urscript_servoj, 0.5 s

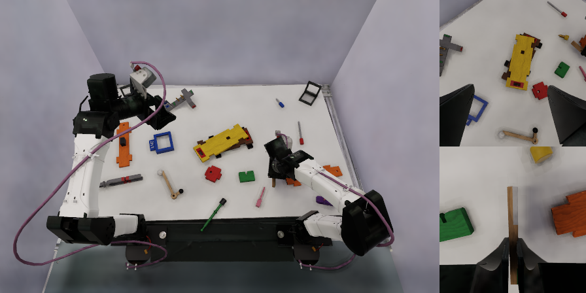R joints 29 70 41 -39 15 33, 223 -212 64, 46 -4 -89, -12 -99 -2, 10. L joints -3 73 89 -45 43 14, 318 180 360, 61 -71 -37, -73 -68 10, 94. Camera -184 -1 961, 51 1 -86, 0 -100 -1
servoj([0.5054, 1.2155, 0.7240, -0.6764, 0.2568, 0.5694]) # right
rq_move(229) # right
servoj([-0.0597, 1.2803, 1.5492, -0.7881, 0.7419, 0.2528]) # left
rq_move(1) # left

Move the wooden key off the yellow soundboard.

servoj([0.4838, 1.2331, 0.6264, -0.5694, 0.3287, 0.6256]) # right
rq_move(255) # right
